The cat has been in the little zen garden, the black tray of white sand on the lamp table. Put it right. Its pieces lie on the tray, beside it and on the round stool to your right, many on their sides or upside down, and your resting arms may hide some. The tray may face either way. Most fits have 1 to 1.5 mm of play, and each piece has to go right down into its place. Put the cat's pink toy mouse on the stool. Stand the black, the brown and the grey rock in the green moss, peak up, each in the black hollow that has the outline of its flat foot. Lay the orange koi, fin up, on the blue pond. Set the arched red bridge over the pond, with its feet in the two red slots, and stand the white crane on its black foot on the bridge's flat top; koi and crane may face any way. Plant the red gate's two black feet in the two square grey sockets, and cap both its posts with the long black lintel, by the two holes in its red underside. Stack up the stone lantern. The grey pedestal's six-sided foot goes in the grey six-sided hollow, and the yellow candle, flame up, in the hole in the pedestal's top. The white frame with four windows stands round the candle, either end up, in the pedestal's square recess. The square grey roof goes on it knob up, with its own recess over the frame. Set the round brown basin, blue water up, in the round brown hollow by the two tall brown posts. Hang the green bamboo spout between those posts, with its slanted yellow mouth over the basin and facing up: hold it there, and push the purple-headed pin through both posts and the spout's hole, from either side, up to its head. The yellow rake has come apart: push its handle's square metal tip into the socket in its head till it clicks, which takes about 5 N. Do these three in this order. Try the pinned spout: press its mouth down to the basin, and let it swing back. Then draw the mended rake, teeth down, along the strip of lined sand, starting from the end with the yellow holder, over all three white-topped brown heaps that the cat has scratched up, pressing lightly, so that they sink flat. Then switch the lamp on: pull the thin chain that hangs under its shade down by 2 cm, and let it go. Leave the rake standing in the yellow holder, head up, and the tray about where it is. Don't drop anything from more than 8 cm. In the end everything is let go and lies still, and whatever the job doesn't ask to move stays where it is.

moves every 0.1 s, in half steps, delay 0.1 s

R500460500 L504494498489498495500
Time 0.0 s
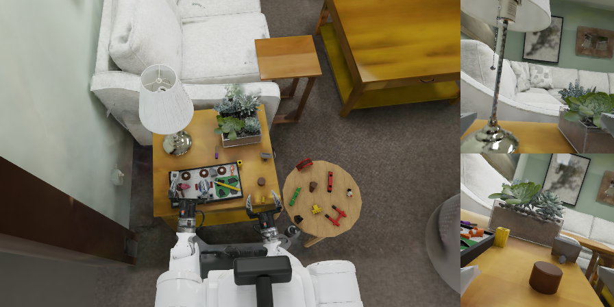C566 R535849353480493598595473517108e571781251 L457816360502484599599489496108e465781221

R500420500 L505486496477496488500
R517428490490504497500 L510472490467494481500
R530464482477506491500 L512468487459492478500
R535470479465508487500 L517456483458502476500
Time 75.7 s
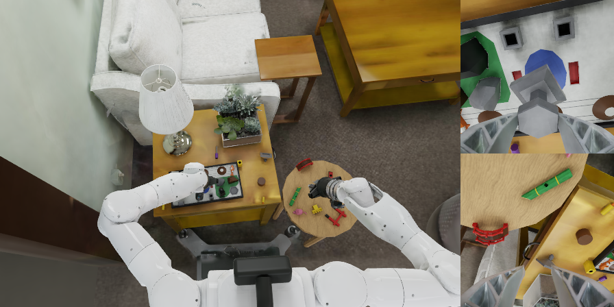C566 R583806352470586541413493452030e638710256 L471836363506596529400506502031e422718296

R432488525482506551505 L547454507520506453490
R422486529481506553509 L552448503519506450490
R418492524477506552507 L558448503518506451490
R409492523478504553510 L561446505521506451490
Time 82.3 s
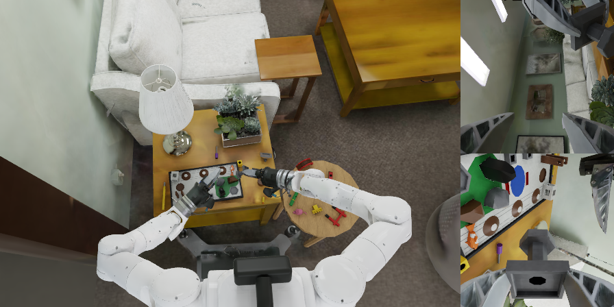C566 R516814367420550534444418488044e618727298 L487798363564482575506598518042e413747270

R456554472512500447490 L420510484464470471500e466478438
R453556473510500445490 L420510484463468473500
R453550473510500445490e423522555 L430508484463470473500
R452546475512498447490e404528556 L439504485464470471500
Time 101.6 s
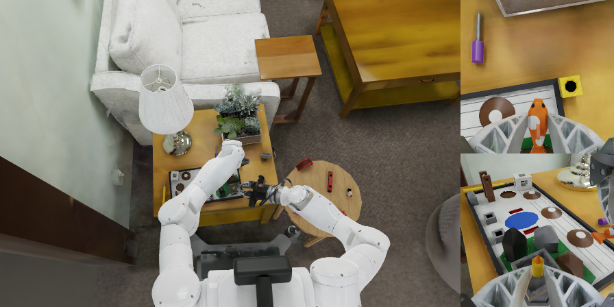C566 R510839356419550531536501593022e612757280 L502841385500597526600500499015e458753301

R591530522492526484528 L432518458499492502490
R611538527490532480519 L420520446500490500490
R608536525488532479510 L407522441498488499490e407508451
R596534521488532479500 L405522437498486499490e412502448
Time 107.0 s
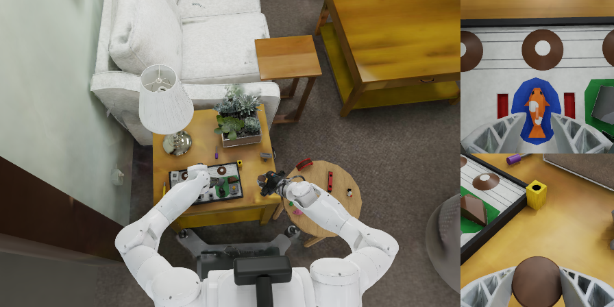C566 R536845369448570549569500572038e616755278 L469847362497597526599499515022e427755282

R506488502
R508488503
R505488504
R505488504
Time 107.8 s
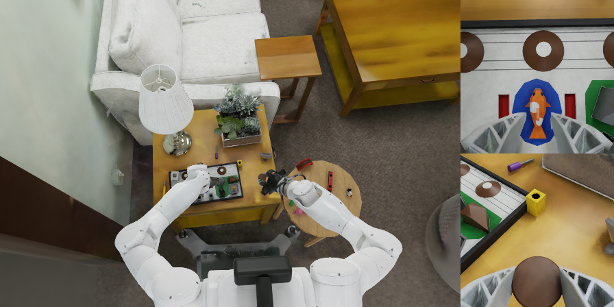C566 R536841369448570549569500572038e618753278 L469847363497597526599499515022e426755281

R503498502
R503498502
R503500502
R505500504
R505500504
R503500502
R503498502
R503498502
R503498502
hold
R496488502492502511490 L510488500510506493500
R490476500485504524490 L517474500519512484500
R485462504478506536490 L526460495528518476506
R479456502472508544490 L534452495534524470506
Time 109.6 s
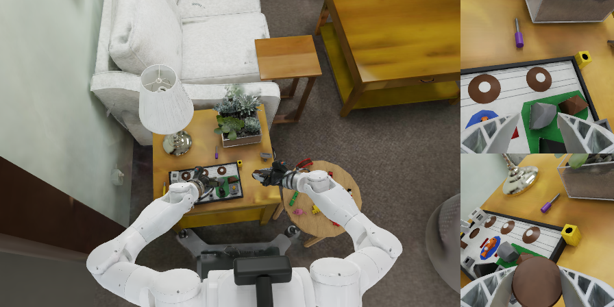C566 R528828368424554536563547562038e617753278 L480831365531579554595470488033e411747265

R462436502472508549490 L544438490535526469510
R461438499470506548490 L544438490535524469507
R461442499470506548490 L542442491535524469510
R461440499472508549490 L540444492534524470507
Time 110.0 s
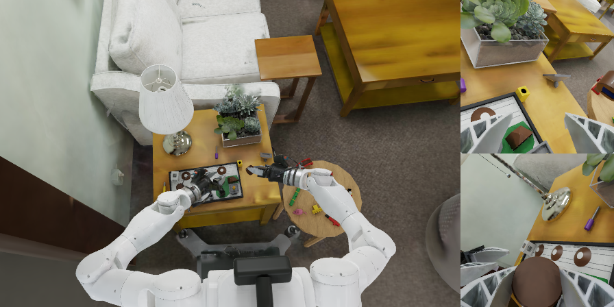C566 R520811369409529531540580544038e613757279 L491814364561547564579455458047e407743258

R465450497472508549490 L535452493534524470500
R469456495469506549490 L539452494536526467500e528550506
R474466495469506549490 L531464495535524469500e543562516
R477470498471508550490 L526470499536522467500
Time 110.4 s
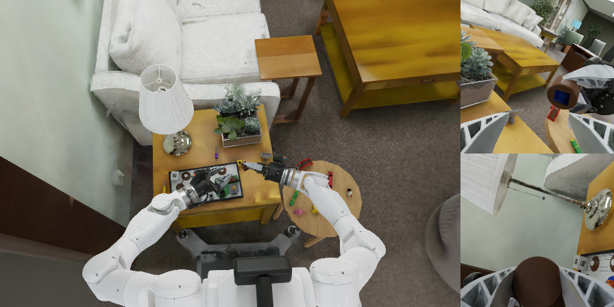C566 R514800369405502533510597523038e607762279 L499801363580514558558455432052e410749259

R480480497475506541490 L519480501529520474500
R482486497479504532490 L516486505523516479500
R491492498489502519490 L507488508514506488500
R495500496495500506490 L505498506
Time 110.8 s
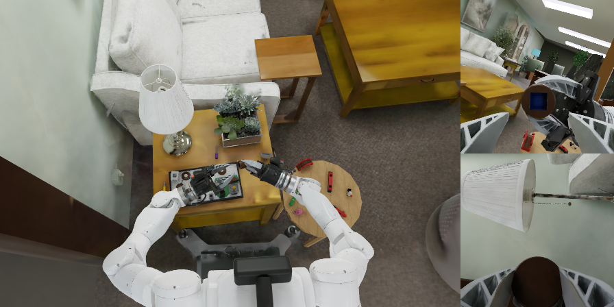C566 R511795369409483537485599508038e601767278 L502797362587489548541461417052e419759264

hold
L506500499
L504500498
L504500498
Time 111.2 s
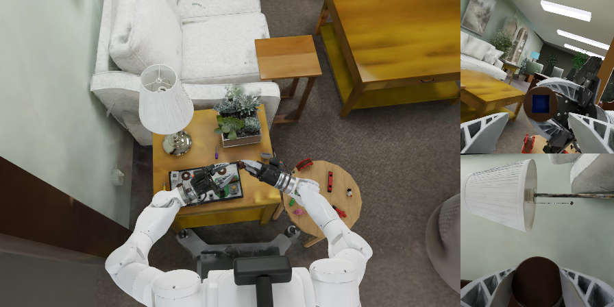C566 R510795368409482537484598507038e600767278 L502797363587488548540462417052e420760265

L504500498
L504500498
L504500498
L504500498
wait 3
L520496510
L539494518
L545490520
L539492518
L525494513
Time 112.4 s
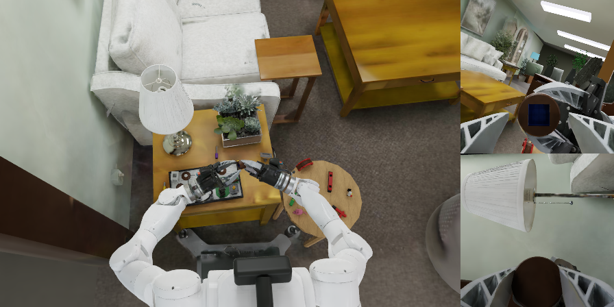C566 R510795368409482537483598507038e600767278 L508796366587488548540461417052e423761267

L516498509
L505500506
hold
L499502502497500500474
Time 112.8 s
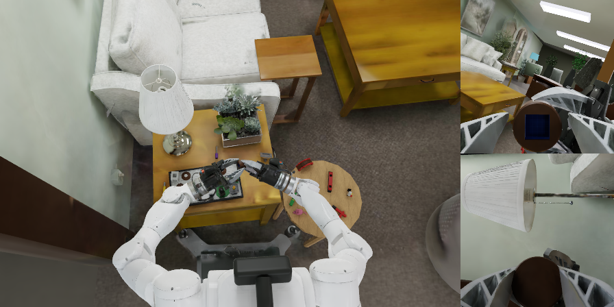C566 R510795368409482537483598507038e600767278 L512795368587487548540462417052e425762269

L500502500497500500474
L500500500500500500486
L497500500500500500490
L497500500500500500490
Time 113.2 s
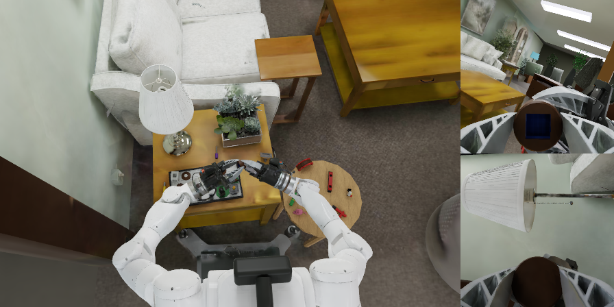C566 R510795368409482538483598507038e600767278 L512795368587488548540461417038e425762269

L498500499500500500490
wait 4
R500500500500500500514
R500500500500500500511
R500500500500502500507
hold
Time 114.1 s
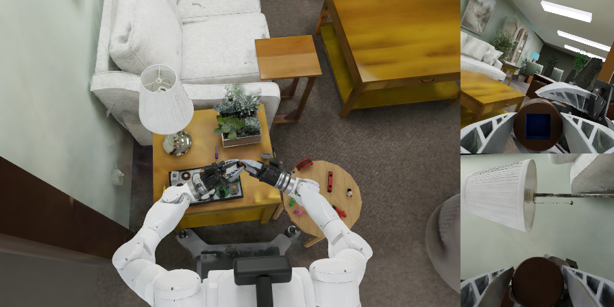C566 R510795368409482538483598507048e600767278 L512795368587488548540461417038e425762269

hold
R503502502
R510502500
R517504497
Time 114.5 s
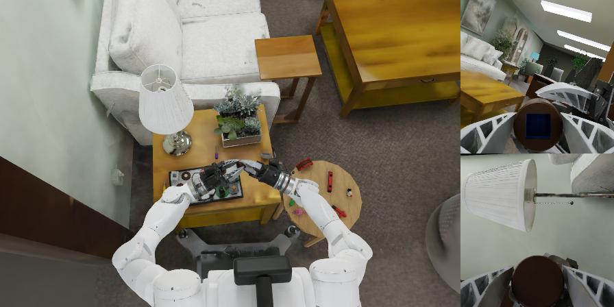C566 R510795368409482538483598507048e600768278 L512795368587488548540461417038e424762269

R521504495
R519506494
R538510486
R555512476
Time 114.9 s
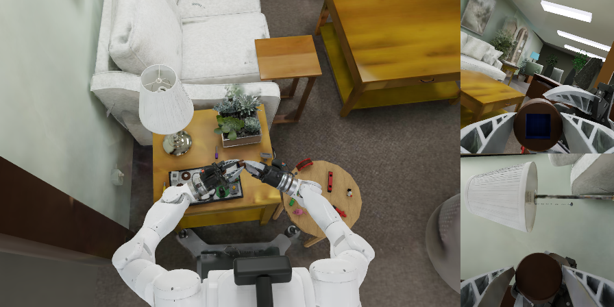C566 R514796367409481538483598507048e602767276 L512795368587488548540461417038e424762268

R555528479492500484500 L480514500491494508490
R543538485487500471500 L461528499481488516490
R553544482482502460500 L436546495471482526490
R565556476477502451500 L424556492465478531490
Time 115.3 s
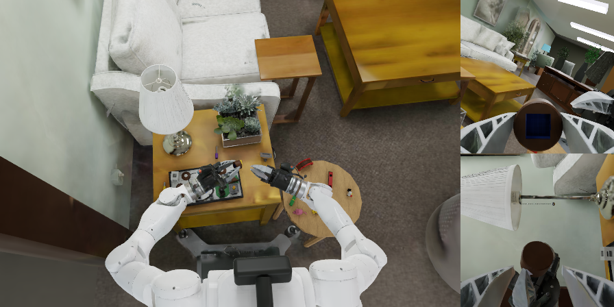C566 R523801364408496539496600501048e611762272 L506800368584500554549457424038e419758265

R578566468473502445493 L412560488464476533490
R581566468476502445493 L412560485462476532490
R581568468476502445493 L412560488462476532490
R580566469475502447500 L412558492464476533490
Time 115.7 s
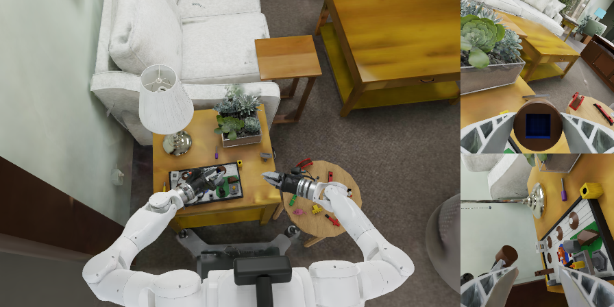C566 R536815358415537538533593482041e623751265 L488813367569535563571453448038e409747258

R579562474476502448495 L410556494464476533490
R578560475476502448500 L409552495465476531490
R575558476476502448495 L410552498466476532490e500500503
R573556479476502448500 L410554498466476532490e509514512
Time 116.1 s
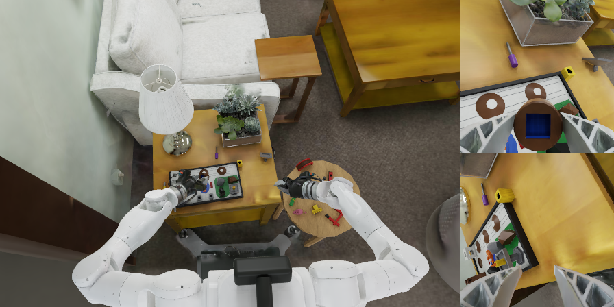C566 R553830352438573529564568465035e628744266 L469827364545566559589461475037e405741257

R566552481478502449500 L417552498465476531490
R555548486477502451500 L417556498463476530490
R541538488477500451500 L428542507466476530490
R531530495478500452500 L435538507465476531490
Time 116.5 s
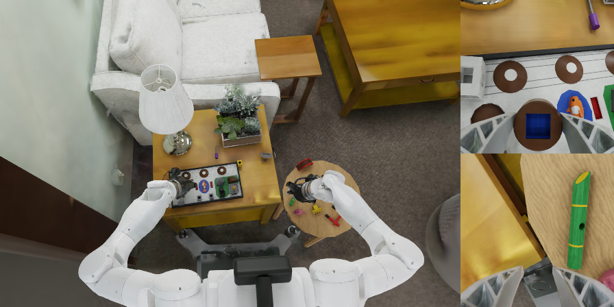C566 R569842346472595513583531454033e625745272 L450840361517589543598481501037e409745262

R513518502483500463500 L457526511471480526490
R505514504485502469500 L469518512479484519490
R500506507495500484500 L487518508490492510490
R490500507 L500520507
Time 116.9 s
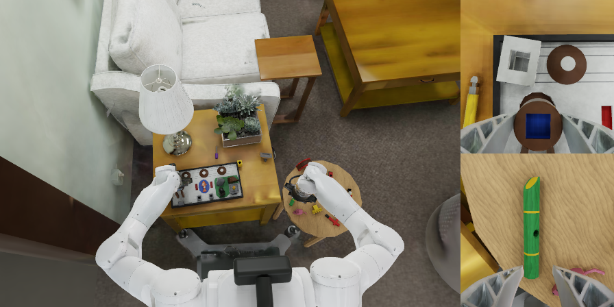C566 R574847344499600501587502451033e618751281 L440846362497597526599499516037e416751271

R498498503 L503520502e502490514
L503518500e499488514
Re505486511 L495512504
Re505484514 L495508504
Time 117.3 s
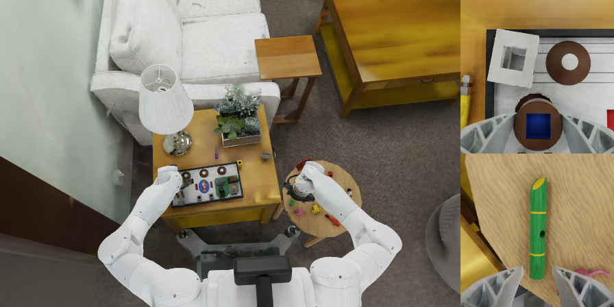C566 R573847344499600501587501452033e617751282 L440850362496597525599499516037e417750274

R505496506 L500506503
R504496508 L503502502
hold
hold
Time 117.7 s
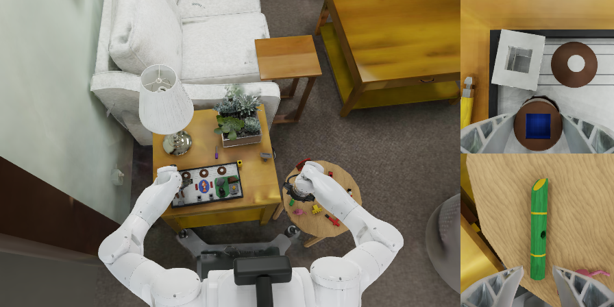C566 R573847345499600501588501452033e617749283 L440851362496597526599500516037e417750274

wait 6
L502502501
L502504501
L502504501
L500504500
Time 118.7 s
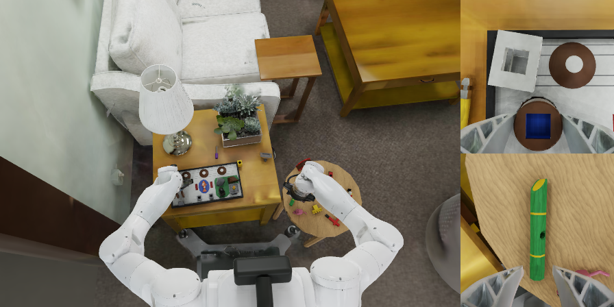C566 R573847345499600501587501452033e617749283 L440851362496597526599500516037e418751274

L500504500
L500504500e497488510
L501504498e496486512
L497502498
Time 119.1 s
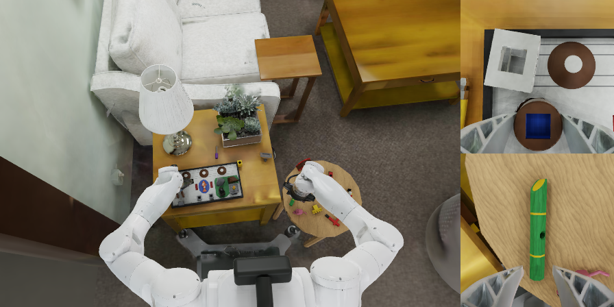C566 R573847345499600501587501452033e617749283 L441852362496597526599500516037e418750275

L498504499
L498504499
L498504499
hold
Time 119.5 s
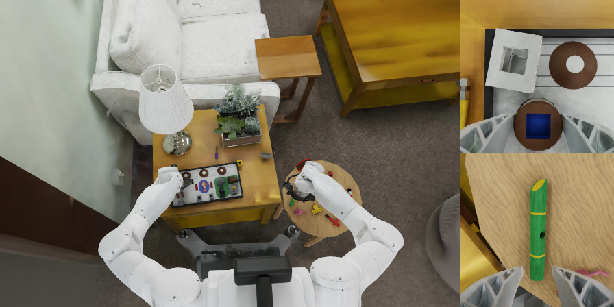C566 R573847345499600501588501452033e617749283 L440852362496597526599500516037e417749276

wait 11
L498500496
L496498495
L496498495
L496500495
L496502495
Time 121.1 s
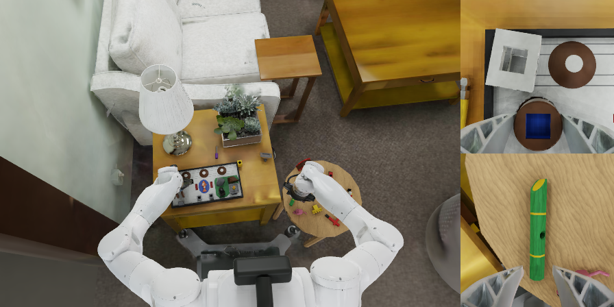C566 R573847345499600501588501452033e617749283 L440852362496597526599500516038e417749275

L495504496
L495506496
L495506496
L498506496e500492507
L500504497e500492507
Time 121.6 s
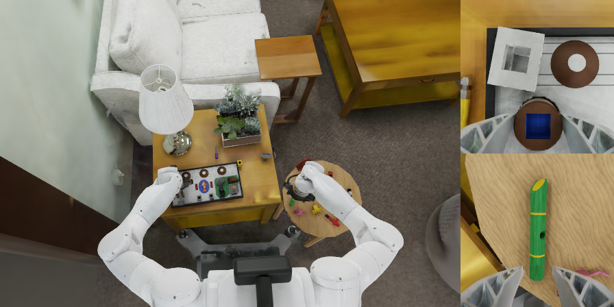C566 R573847345499600501588501452033e617749283 L440853362496596526599500516038e417749275

hold
hold
hold
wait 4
L498500499497500500514
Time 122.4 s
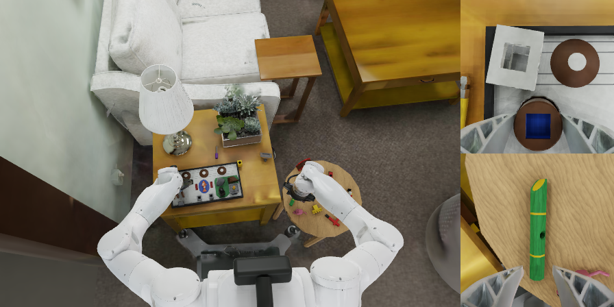C566 R573847345499600501588501452033e617749283 L440853362496597526599500516038e417748276

L498500499497500500507
hold
L506500502
L504500501
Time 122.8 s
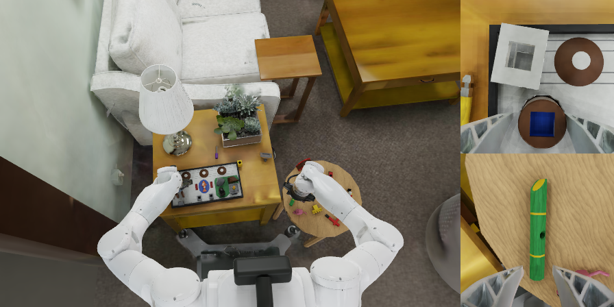C566 R573847345499600501588501452033e617749283 L439853362496597525599500516044e417748276

hold
hold
L503490500
L502480497
L500464493
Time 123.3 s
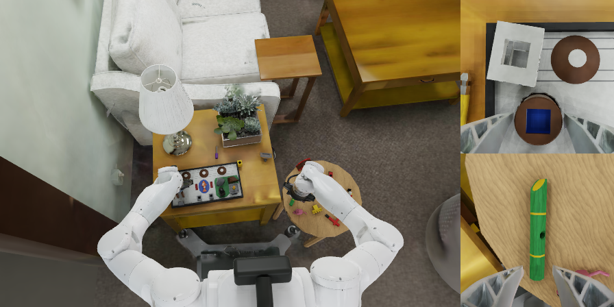C566 R573847345499600501588501452033e617749283 L440852361496597524599500516044e416747276

L499454492
L519470514503500500500
L539490538506500499500
L572500560509502494500
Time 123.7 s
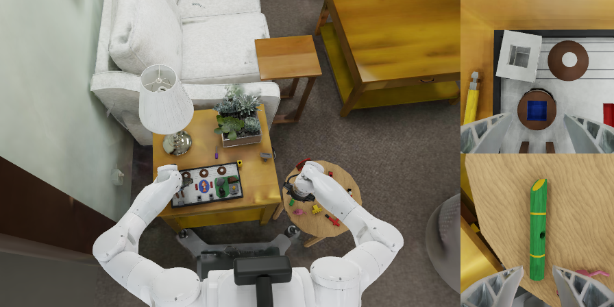C566 R573847345499600501588501452033e617749283 L442846362496597525599500517044e416746276

L586502575512502494500
L596504583515504493493
L598504582518504493493
L597504581518504493492
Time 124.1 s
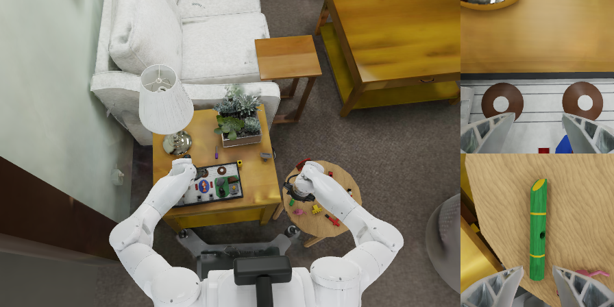C566 R573847345499600501588501452033e617749283 L458847376500594534599495514040e425751284

L595506580518504493500
L582504570516502492494
L571504559512502494500
L550502544508502496500
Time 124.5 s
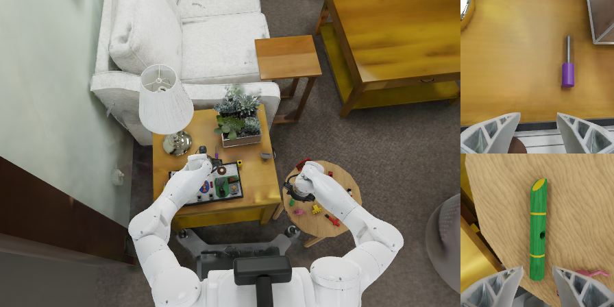C566 R573847345499600501588501452033e617749283 L476848391505589544599488511031e437754292

L541500532507502498500
L517500517
L508500506
hold
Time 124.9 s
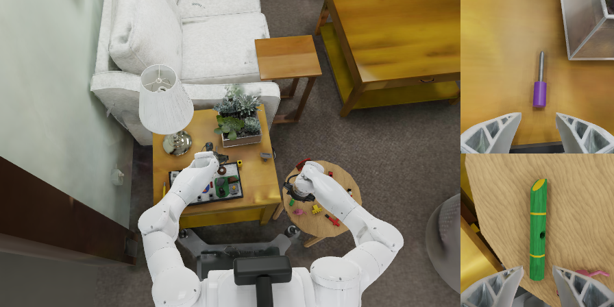C566 R573847345499600501588501452033e617749283 L482848396507588548599487510030e443754295

hold
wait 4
L502512511512502501500
L503522522522504501500
L504536515523504502500
